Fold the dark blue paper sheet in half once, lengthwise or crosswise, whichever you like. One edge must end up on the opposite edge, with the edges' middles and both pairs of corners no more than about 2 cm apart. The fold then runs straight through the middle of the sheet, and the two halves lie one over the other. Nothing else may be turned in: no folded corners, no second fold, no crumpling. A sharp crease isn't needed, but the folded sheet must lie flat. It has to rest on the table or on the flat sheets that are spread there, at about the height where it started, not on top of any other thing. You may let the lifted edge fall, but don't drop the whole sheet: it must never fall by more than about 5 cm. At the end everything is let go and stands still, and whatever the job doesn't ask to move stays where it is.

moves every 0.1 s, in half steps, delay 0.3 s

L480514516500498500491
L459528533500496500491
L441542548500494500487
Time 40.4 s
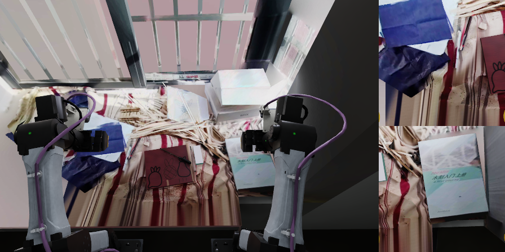C555 R557659344502589545600497499093 L417660345496589546600503503093

L436550558499496498491
L442546562504500499495
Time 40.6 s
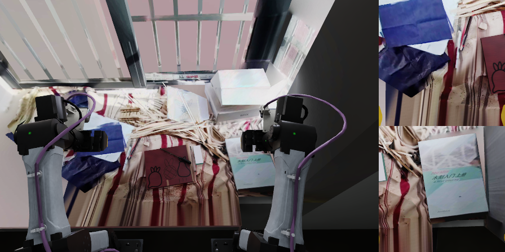C555 R557659344502589545600497499093 L416661346496589545600503504087

L445542563506502498491
L446542561506502500491
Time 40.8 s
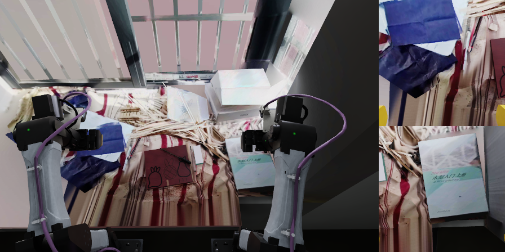C555 R557659344502589545600497499093 L411665348494590543600503508079

L447542558506502500495
L447548558506502498491
